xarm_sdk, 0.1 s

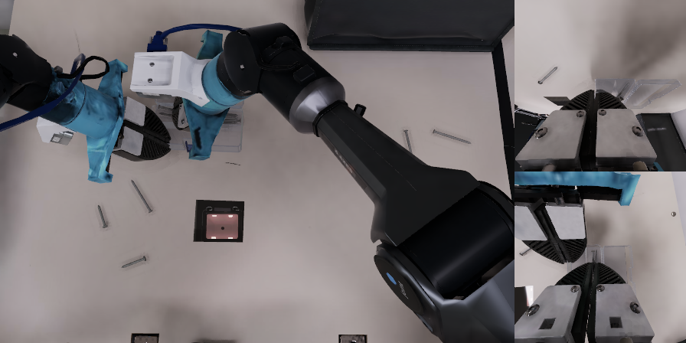R 393 89 44, 13 48 -87, 99 -8 10, 2. L 349 122 27, -4 -52 -85, 100 -4 -2, 2. Camera 119 -29 692, 27 1 -96, 0 -100 -1
right.set_servo_cartesian([393.2, 88.9, 43.5, 173.4, -29.4, 88.7])
right.set_gripper_position(20)
left.set_servo_cartesian([348.6, 121.7, 27.4, -179.0, 31.7, 88.1])
left.set_gripper_position(17)

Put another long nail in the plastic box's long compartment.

right.set_servo_cartesian([395.9, 89.7, 32.6, 173.2, -29.4, 88.4])
right.set_gripper_position(0)
left.set_servo_cartesian([348.4, 121.7, 27.2, -178.9, 31.7, 88.2])
left.set_gripper_position(0)
